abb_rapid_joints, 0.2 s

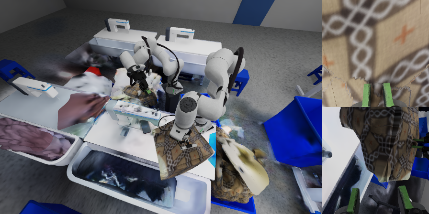R joints -72 75 112 -133 -21 126 -140, 396 37 431, -22 82 -53, -12 52 85, 50. L joints 39 -36 -14 -139 -7 103 -49, 341 421 368, -1 2 -100, 99 -17 -2, 18. Camera 562 629 1078, -25 -54 -80, -91 42 0
T_ROB_R: MoveAbsJ [-71.9,75.0,112.4,-132.6,-21.1,126.4,-140.0], vmax, fine, tool0;
T_ROB_R: g_MoveTo 49.8;
T_ROB_L: MoveAbsJ [39.2,-35.9,-14.1,-138.7,-6.7,103.4,-49.1], vmax, fine, tool0;
T_ROB_L: g_MoveTo 18.1;

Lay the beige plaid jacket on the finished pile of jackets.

T_ROB_R: g_MoveTo 50.5;
T_ROB_L: MoveAbsJ [42.2,-34.0,-17.2,-137.3,-9.6,104.4,-63.2], vmax, fine, tool0;
T_ROB_L: g_MoveTo 0.0;
